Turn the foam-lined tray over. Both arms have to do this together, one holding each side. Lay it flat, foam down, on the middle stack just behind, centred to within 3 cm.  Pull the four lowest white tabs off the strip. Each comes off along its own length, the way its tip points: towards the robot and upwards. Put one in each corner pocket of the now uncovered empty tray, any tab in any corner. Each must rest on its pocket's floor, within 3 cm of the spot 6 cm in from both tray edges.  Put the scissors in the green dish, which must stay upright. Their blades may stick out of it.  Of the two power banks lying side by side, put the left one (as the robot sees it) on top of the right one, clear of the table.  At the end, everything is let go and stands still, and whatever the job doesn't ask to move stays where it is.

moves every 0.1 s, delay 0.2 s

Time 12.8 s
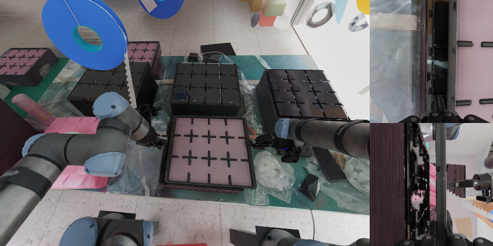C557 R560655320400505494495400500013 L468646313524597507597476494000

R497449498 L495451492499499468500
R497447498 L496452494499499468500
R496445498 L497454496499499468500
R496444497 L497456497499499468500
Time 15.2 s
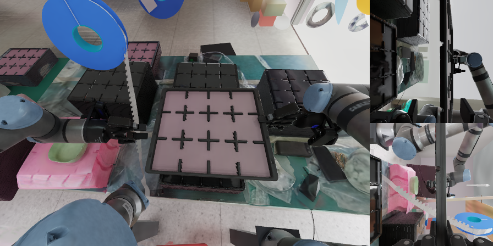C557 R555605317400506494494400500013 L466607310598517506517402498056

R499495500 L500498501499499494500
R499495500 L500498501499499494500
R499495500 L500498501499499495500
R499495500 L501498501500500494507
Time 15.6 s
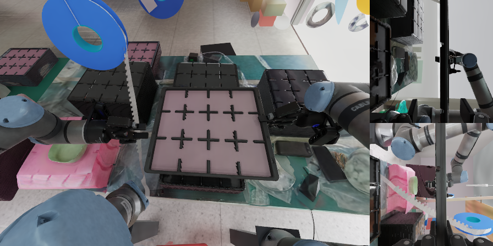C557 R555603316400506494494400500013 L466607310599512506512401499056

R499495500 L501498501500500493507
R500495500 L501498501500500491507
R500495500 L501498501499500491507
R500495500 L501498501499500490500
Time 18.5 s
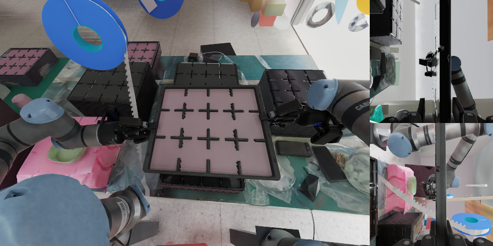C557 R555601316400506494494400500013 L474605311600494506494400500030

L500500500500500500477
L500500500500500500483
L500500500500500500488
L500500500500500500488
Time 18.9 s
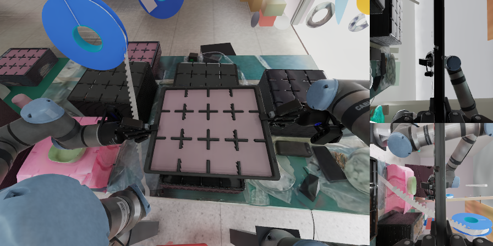C557 R555601316400506494494400500012 L475605311600494506494400500012

L500500500500500500488
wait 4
R500500500510499501490 L500500500510500501490
R500500500520499501490 L500500500520499501490
R500499500539498502490 L500500500539498502490
R500499501555497503490 L500500500555497503490
R500499501571496504490 L500500500571496504490
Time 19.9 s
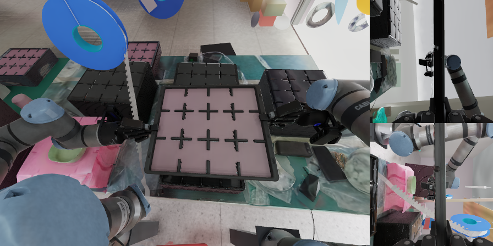C557 R555601316400505494495400493012 L475605311600494506494400493012

R499499501582496504490 L500500500581495504490
R500499501589495504490 L500500500588495504490
R500499500593495504490 L500500500592495505490
R500499500596495504490 L500500500595495505490
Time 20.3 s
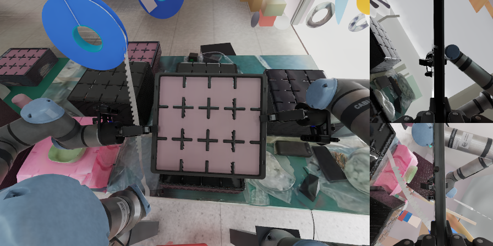C557 R555601316400505494499418443012 L475605311600494506499418443012

R500499500598495505490 L500500500597495505490
R499499499600495505490 L500500500600494505490
R499499499602494505490 L500500500602494505490
R500499500605494505490 L500500500604494505490
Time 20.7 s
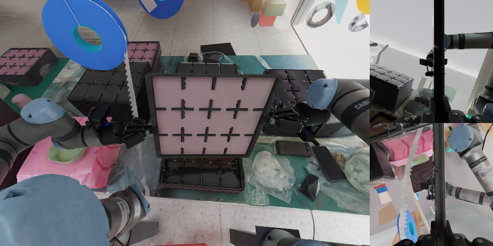C557 R555601316400505494505475403012 L475605311600494506504476403012

R500499500609494505490 L500500500607494505490
R500499500612494505490 L500500500609494505490
R500499500615494505490 L500500500612494505490
R500499500606494505490 L500500500604494505490
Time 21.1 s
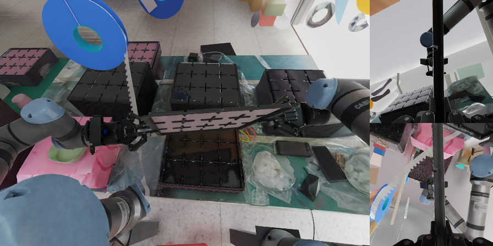C557 R555601316400505494508543410012 L475605311600495506508545411012

R500499500598495505490 L500500500595495504490
R500499500577496504490 L500500500575496504540
R500499500557497503490 L500500501554497503540
R500500500537498502490 L500500501535498502540
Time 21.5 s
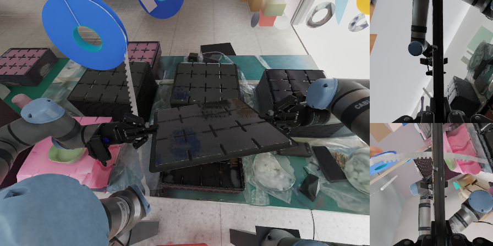C557 R555601316400505494507591460012 L475605311600495506507592462012

R500500500521499501490 L500500500519499501540
R500500500510499500490 L499500500509499500540
R500499500505500500490 L499500500504500500531
L499500500502500500516
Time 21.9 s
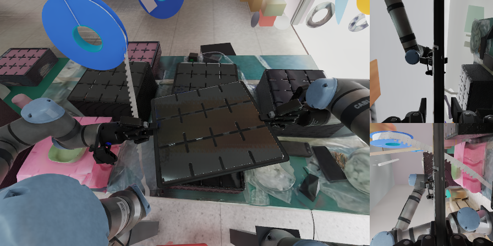C557 R555601316400505494505600497013 L475605311600495506505600497041

L499500500501500500514
L500500500500500500509
hold
hold
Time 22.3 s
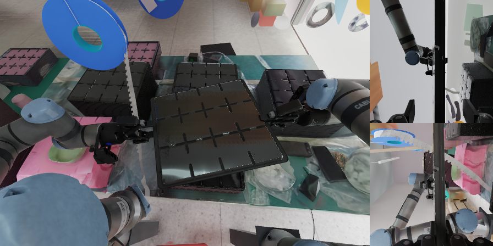C557 R555601316400505494505600501013 L475605311600495506505600501064

hold
hold
hold
hold
hold
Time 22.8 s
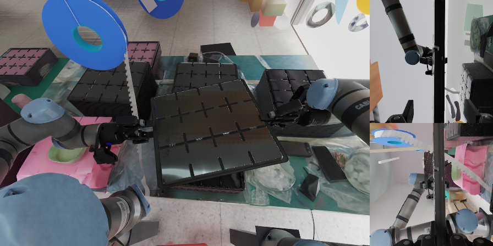C557 R555600316400505494505600501013 L474605311600495506505600500065

hold
L496497500
L493495500
L490493500
L488493500
L488493500
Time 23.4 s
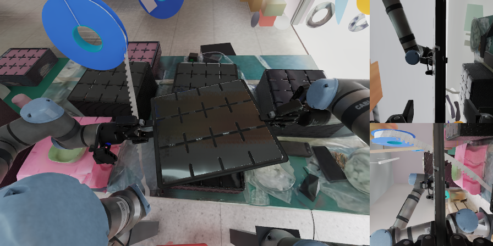C557 R555600316400505494505600500013 L474604311600495506505600500065

L490494500
L491494500
L492495500
L492495500
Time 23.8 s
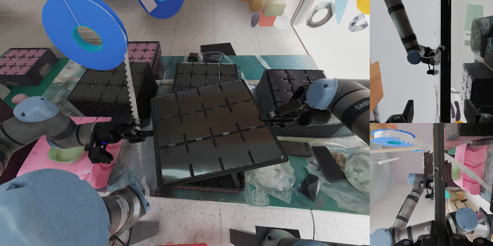C557 R555601316400505494505600500013 L471603311600495506505600500065

L492495500
L493495500
L493496500
L494496500
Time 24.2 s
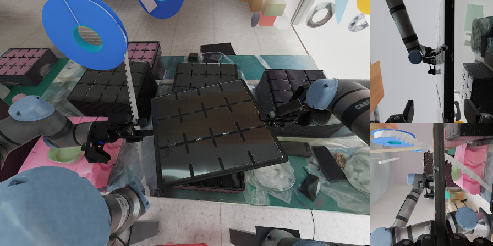C557 R555601316400505494505600500013 L469602311600495506505600500065

L494497500
L495497500
L495497500
L495497500
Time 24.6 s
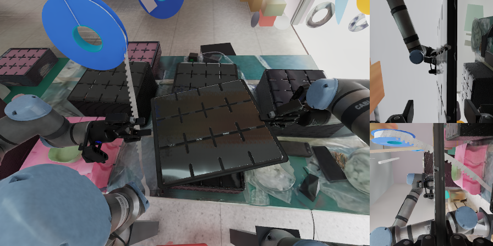C557 R555601316400505494505600500013 L468601311600495506505600500065

L496497500
L496497500
L496497500
L496498500
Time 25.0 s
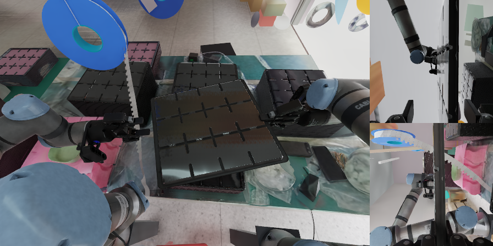C557 R555601316400505494505600500013 L467600311600495506505600500065

L496498500
L496498500
L496497500
L496498500
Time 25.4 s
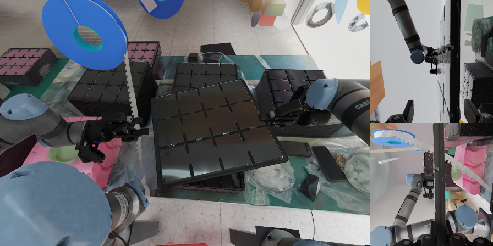C557 R555601316400505494505600500013 L467600311600495506505600500065

L497498500
L498499500
hold
hold
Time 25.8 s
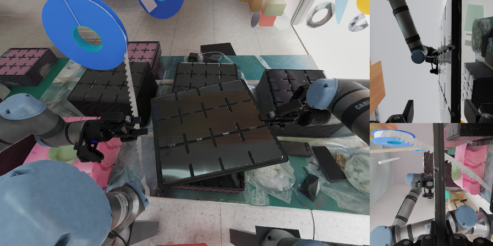C557 R555601316400505494505600500013 L466599311600495506505600500065

hold
R500501502
R500502505
R501504511
R501506519500500498490
R502508527
R503510534500500497490
R504512541500500496490
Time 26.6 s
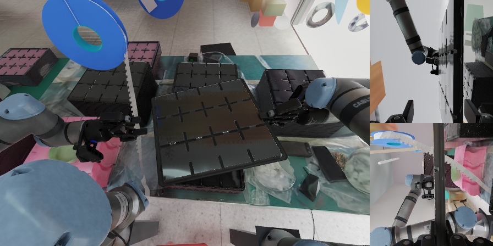C557 R555601318400506494506600500013 L466599311600495506505600500065

R505514548499500496490
R505516555499501495490
R506517560499501495490
R506518565500502494490
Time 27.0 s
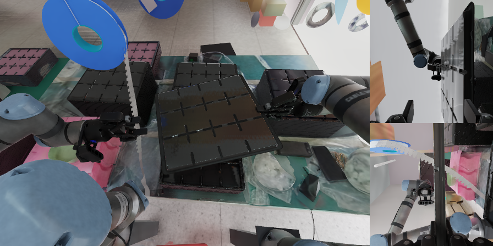C557 R556604328401509494509600500013 L466599311600495506505600500065

R507519569500502494490
R507519572500503494490
R507519574500504494490
R507519575500505494490
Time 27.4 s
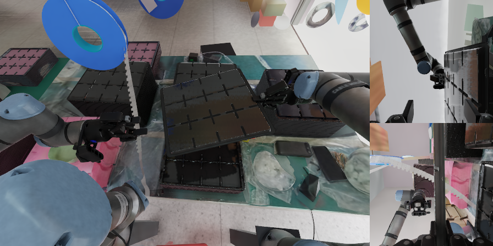C557 R557608343401513496513599500013 L466599311600495506505600500065

R507519574500506494490
R507518573500506494490
R507517571500507495490
R506517569500507496490
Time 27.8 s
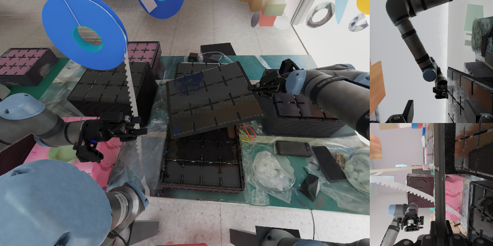C557 R559613361402518500518598499013 L466599311600495506505600500065

R506516566500508496490
R505515562500508497490
R505514557500508498490
R504513552500508499490
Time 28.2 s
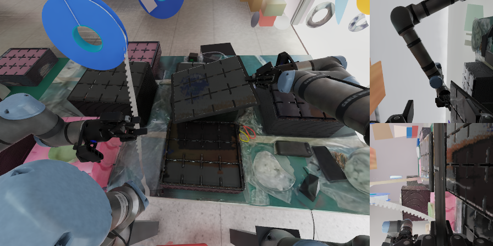C557 R560616378403522506522598498013 L466599311600495506505600500065

R504513547500508499490
R503512542500508500490
R503511537500507500490
R502510532501506501490
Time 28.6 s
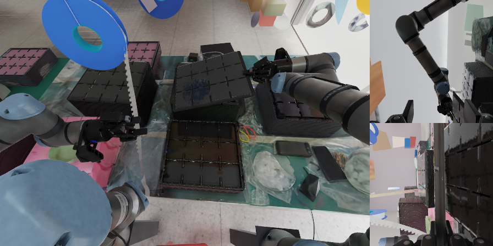C557 R562620392404524513523597496013 L466599311600495506505600500065

R502509526501505501490
R501508521501505501490
R501506516500504501490
R500505511
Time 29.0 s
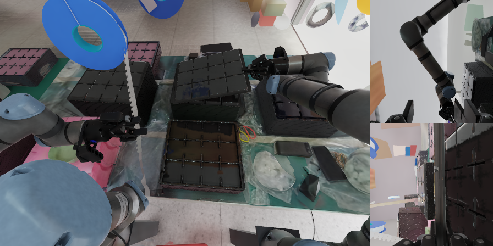C557 R562622399404523518523597495013 L466599311600495506505600500065

R500503507
R499503504
R499502502
R499502501
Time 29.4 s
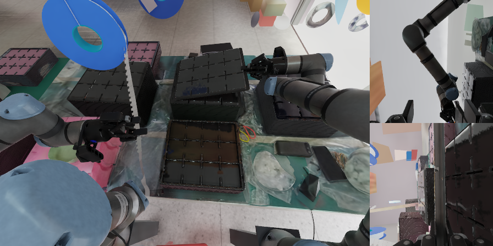C557 R563623402405522521522597495013 L466599311600495506505600500065

hold
hold
hold
hold
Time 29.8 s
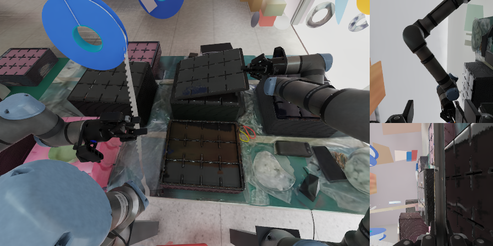C557 R563623403405522521522597495013 L466599311600495506505600500065

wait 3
R500505500500500499490
R500511500
R501517500500500497490
R501522500499500497490
R501525500499500496490
R501526499499500497490
R500522499
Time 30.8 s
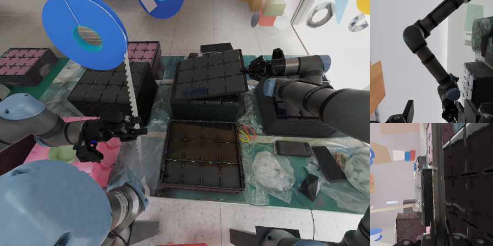C557 R563626403405524521523597495013 L466599311600495506505600500065

R500523499499500497490
R500524499499500497490
R500525499499500496490
R500527499498500496490
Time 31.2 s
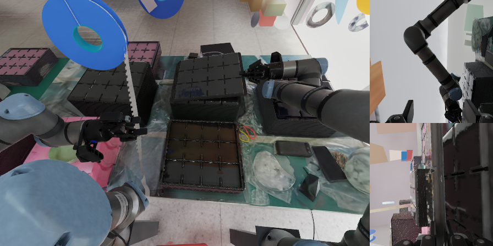C557 R563631403406526521526597495014 L466599311600495506505600500065

R500527499498500496490
R500525500499500497490
R500523500
R500516500499500498514
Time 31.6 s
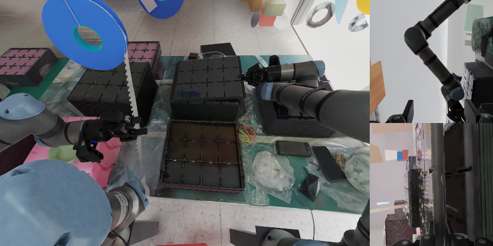C557 R563637403407529520529596494016 L466599311600495506505600500065

R500509500500500499507
R504503499499500499509
R508500497499500500509
R513497496499500500508
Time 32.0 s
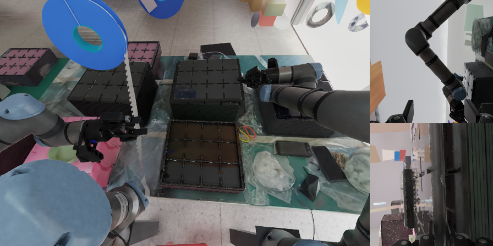C557 R563641403407531520530595494017 L466599311600495506505600500065

R518493495
R521491495
R519492495
R526481492499501499504
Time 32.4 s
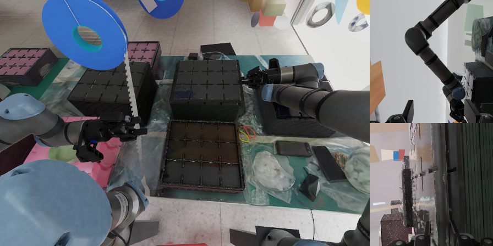C557 R565641402407531520530595493026 L466599311600495506505600500065

R533469488498503498505
R533455479494508495524
R530446471490512492524
R524441465486516490540
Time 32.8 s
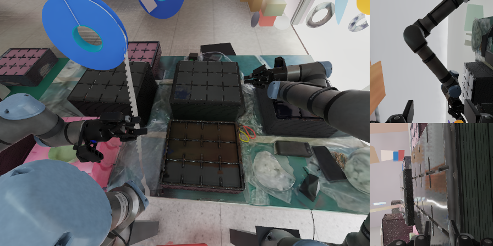C557 R572636400408532521531595491028 L466599311600495506505600500065

R519439461484519489538
R516438459483520488540
R515438458482521488537
R511453468487516491529
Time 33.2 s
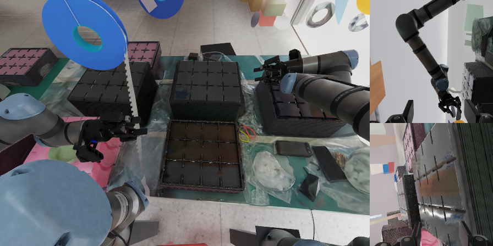C557 R577624393413541527536591478054 L466599311600495506505600500065

R507468477491511494519
R504482487495506496513
R502491493497503498500
R501496496
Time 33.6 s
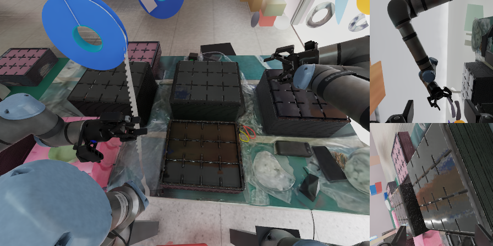C557 R580612385421552533540584463085 L466599311600495506505600500065

R500498498
hold
hold
hold
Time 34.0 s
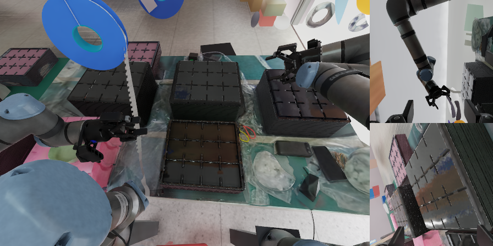C557 R581610384423554534540583460087 L466599311600495506505600500065

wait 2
R502504498499501500500
R507513491494505497500
R515527479487510494500
R526543464478517490500
R537559447470524486500
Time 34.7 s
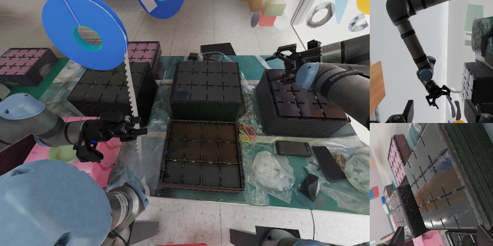C557 R581611383423555534540582458087 L466599311600495506505600500065

R549572429464530482500
R560581411460536478500
R549564426468529482500
R556566414468532480500
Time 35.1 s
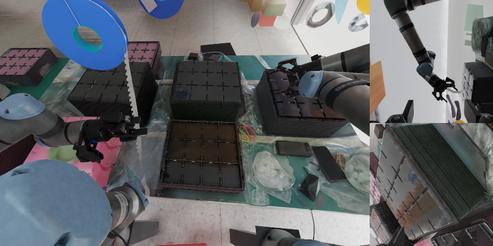C557 R589624372436570532539565435087 L466599311600495506505600500065

R561567403468534478500
R550552421475527482500
R556554409474530479500
R559551402475530477500
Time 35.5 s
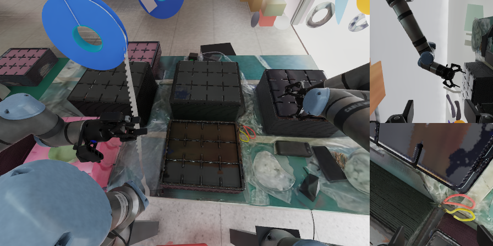C557 R602641352458587524527537411087 L466599311600495506505600500065

R563550395475532474500
R550538417481525479500
R546532422483523480500
R539525433487519483500
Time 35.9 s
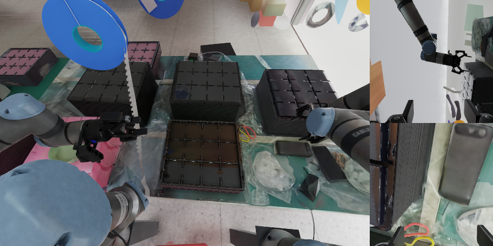C557 R616653329480597512508514401087 L466599311600495506505600500065

R531519446490515486500
R522513463493510490500
R514508477496506494500
R508504488498503497500
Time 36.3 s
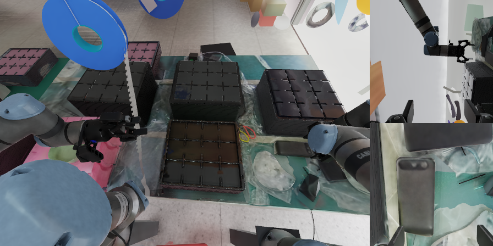C557 R626660313496600503492502400087 L466599311600495506505600500065

R504502494
R502501497
R502500498
hold
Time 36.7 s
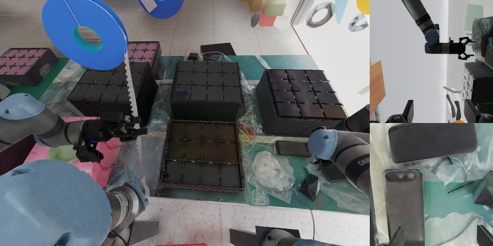C557 R628662309500600500489500401087 L466599311600495506505600500065

hold
hold
hold
hold
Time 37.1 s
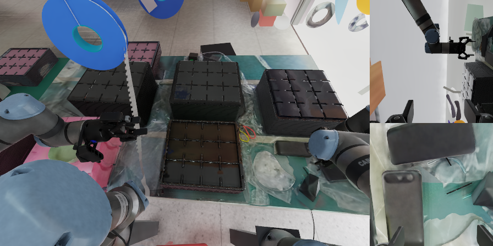C557 R629662308500600500488500401087 L466599311600495506505600500065

hold
R500505507
R501518521
R503537539
R504554552
R504564556
R503559548
R502544534
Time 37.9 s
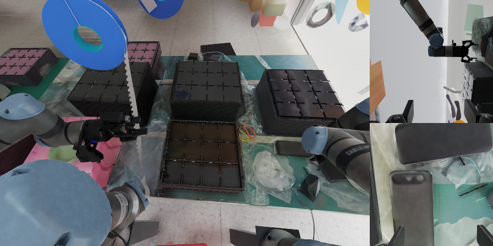C557 R630669316500600500488500401087 L466599311600495506505600500065

R501528521
R500515511
R499507506
R499503503
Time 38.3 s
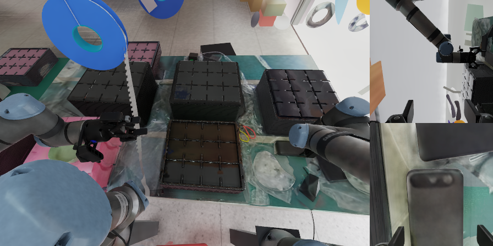C557 R630680325500600500488500401087 L466599311600495506505600500065

R499501502
hold
hold
hold
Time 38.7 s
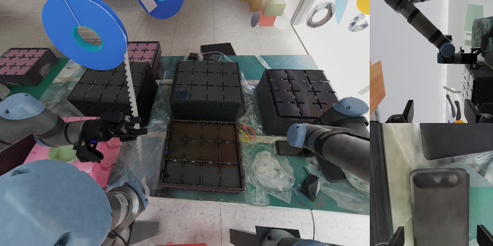C557 R630682326500600500488500401087 L466599311600495506505600500065

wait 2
R497503499500501500500
R493506499500503500500
R490510500500504500500
R488513500500504500500
R490518499500503500500
R493521499
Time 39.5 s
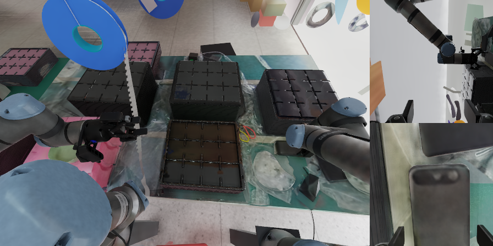C557 R629682326500600500487500401087 L466599311600495506505600500065

R496522499
R498519499
R499515499
R500510499499500500460
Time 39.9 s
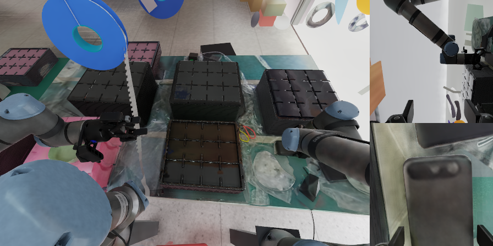C557 R627687326500600500485500401087 L466599311600495506505600500065

R500506499499500500460
R500504499499500500460
R500503500
R500502500500500500460
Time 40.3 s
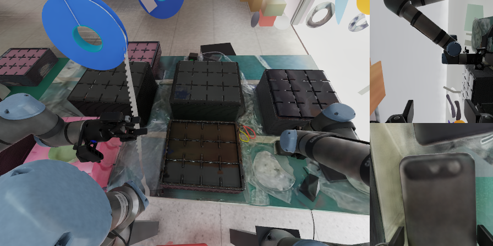C557 R627689326500600500485500401078 L466599311600495506505600500065

R500502500500500500460
R500501500500500500460
hold
hold
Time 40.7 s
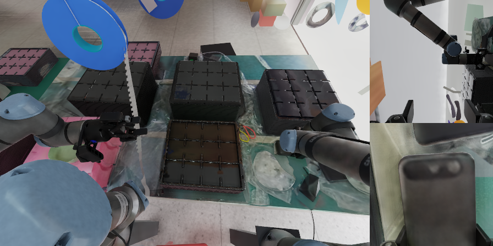C557 R627690326500600500485500401078 L466599311600495506505600500065

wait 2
R500493500
R500485500
R500464500
R500444501
R500450501
R500462500
R500477500
